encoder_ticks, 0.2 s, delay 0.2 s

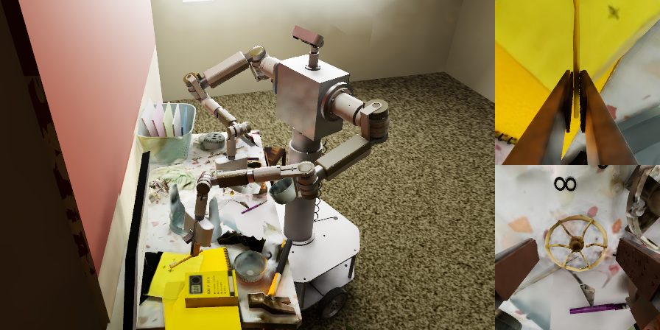R joints -27 74 -103 -117 -88 7, 355 -101 39, 0 0 -100, -99 17 0, 84. L joints 15 92 -35 -73 70 -44, 704 177 40, 20 1 -98, 7 -100 0, 6. Camera 1212 1299 1289, -46 -68 -56, -83 56 0
1744,2887,877,720,1042,2126,84,2217,3094,1654,1220,2839,1549,6

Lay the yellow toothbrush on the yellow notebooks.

1744,2887,877,720,1042,2126,84,2230,3115,1692,1222,2824,1563,24
